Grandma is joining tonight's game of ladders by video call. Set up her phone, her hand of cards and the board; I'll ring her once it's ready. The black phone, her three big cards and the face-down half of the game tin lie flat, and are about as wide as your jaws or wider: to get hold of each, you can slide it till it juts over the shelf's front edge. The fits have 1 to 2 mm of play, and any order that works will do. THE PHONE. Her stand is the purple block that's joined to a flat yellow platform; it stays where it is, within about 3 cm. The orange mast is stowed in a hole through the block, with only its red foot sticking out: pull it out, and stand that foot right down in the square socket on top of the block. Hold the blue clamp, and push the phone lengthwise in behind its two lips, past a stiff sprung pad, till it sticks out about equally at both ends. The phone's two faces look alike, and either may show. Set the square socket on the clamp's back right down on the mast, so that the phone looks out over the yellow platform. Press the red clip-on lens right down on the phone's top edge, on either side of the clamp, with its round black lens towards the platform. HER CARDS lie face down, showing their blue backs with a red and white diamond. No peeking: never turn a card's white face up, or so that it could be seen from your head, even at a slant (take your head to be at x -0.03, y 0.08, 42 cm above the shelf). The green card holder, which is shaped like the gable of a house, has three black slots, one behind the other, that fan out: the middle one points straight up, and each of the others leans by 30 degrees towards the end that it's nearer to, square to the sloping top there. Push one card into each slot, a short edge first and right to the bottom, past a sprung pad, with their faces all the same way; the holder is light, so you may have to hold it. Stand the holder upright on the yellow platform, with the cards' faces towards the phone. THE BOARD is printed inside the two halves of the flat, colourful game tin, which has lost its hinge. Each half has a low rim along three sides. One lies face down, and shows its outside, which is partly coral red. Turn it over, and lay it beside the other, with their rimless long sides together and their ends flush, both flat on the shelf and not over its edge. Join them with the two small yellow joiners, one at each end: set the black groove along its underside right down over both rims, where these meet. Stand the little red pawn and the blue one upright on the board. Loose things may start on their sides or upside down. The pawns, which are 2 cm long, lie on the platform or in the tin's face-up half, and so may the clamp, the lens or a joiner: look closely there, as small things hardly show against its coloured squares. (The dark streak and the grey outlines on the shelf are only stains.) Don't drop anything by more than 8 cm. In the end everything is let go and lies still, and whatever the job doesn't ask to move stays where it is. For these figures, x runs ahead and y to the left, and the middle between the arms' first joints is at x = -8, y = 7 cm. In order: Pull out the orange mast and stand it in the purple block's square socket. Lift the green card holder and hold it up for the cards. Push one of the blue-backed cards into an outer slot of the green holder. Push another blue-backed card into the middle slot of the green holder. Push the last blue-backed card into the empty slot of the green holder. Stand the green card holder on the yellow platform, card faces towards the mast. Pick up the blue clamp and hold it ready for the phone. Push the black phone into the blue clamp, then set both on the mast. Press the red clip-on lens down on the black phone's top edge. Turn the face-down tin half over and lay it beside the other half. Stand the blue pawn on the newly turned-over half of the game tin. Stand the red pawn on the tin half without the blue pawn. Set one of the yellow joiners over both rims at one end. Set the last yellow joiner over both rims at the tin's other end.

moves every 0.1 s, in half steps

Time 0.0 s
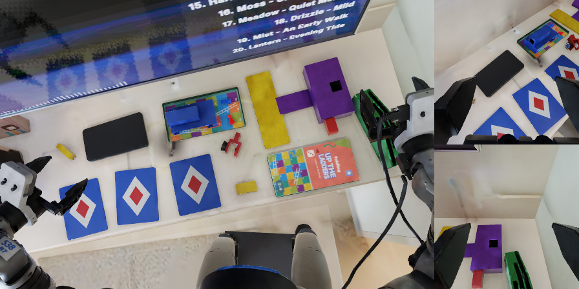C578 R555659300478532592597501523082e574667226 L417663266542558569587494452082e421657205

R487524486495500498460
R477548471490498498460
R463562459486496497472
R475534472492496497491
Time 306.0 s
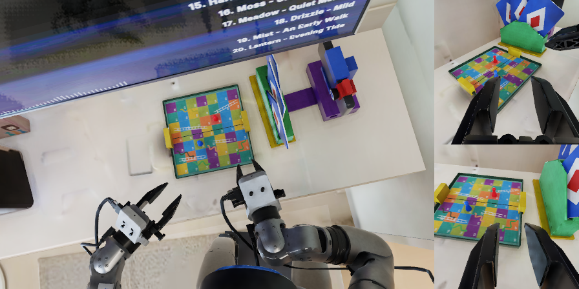C578 R495689272469542586594499534025e550685230 L461684258563520575576501436032e434671178

hold
hold
hold
hold
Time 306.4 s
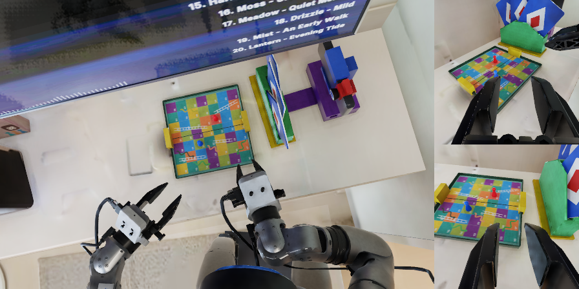C578 R495689272469542586594499534025e550685230 L461684258563520575576501436032e434671178

done
